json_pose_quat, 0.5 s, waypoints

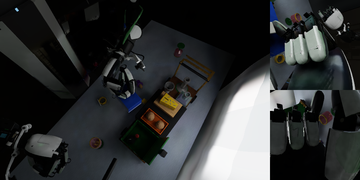R 391 -327 150, 25 -24 -94, -71 -71 -1, 25, tips 39 93 67, 40 43 72, 23 74 8, 39 72 -5, 53 72 -17. L 414 46 181, 51 -16 -84, -21 -98 6, 17, tips 31 -94 70, 31 -51 72, 20 -74 9, 32 -73 -5, 47 -73 -20. Camera 578 -108 717, -26 32 -91, 77 63 0
{"right": {"position": [0.391, -0.327, 0.150], "rotation": [0.064, 0.909, -0.378, 0.164], "gripper": 0.025, "thumb": [0.039, 0.093, 0.067], "index": [0.040, 0.043, 0.072], "middle": [0.023, 0.074, 0.008], "ring": [0.039, 0.072, -0.005], "little": [0.053, 0.072, -0.017]}, "left": {"position": [0.414, 0.046, 0.181], "rotation": [0.058, 0.955, -0.093, 0.274], "gripper": 0.017, "thumb": [0.031, -0.094, 0.070], "index": [0.031, -0.051, 0.072], "middle": [0.020, -0.074, 0.009], "ring": [0.032, -0.073, -0.005], "little": [0.047, -0.073, -0.020]}}

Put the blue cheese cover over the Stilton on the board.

{"right": {"position": [0.391, -0.326, 0.150], "rotation": [0.063, 0.909, -0.378, 0.164], "gripper": 0.029}, "left": {"position": [0.524, 0.115, 0.236], "rotation": [0.035, 0.958, -0.035, 0.284], "gripper": 0.000}}
